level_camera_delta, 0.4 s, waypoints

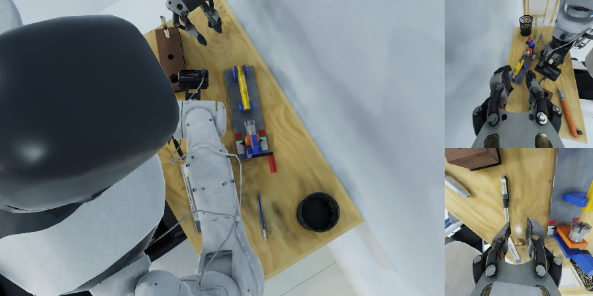R -50 1304 266, -2 98 17, 100 1 2, 31. L -26 1135 430, 59 42 -69, -78 7 -62, 28. Camera 1359, 0 99 16, 100 0 0

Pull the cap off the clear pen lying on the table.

R466514562488503499501 L481485520472490486500
